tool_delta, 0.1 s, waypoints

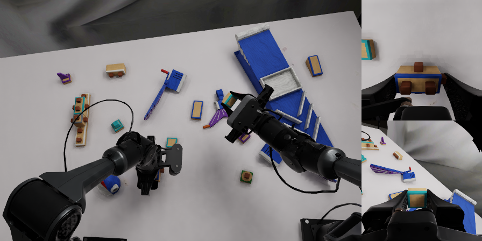R 62 668 357, -58 34 74, 63 -39 67, 31. L -163 813 211, -2 100 -1, -6 -1 -100, 74. Camera 843, -9 91 41, 99 10 0

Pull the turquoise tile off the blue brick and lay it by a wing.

R499500501500500500469 L498499512501500499459
